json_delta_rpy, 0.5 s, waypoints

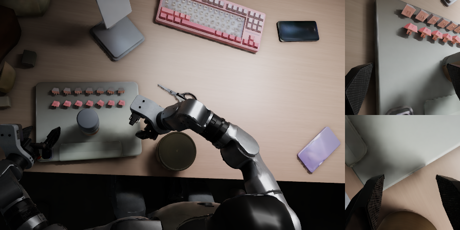R 237 104 49, -6 38 -92, 86 -45 -24, 55. L 213 364 54, 75 -32 -58, -1 -88 48, 82. Camera 131 208 884, 17 -22 -96, 4 -97 23

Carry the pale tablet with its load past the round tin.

{"right": {"position": {"x": -1.9, "y": 4.1, "z": -29.2}, "rotation": {"roll": -0.1, "pitch": -0.1, "yaw": -0.9}}, "left": {"position": {"x": 3.3, "y": -1.3, "z": -23.9}, "rotation": {"roll": 0.5, "pitch": 0.3, "yaw": -0.1}}}
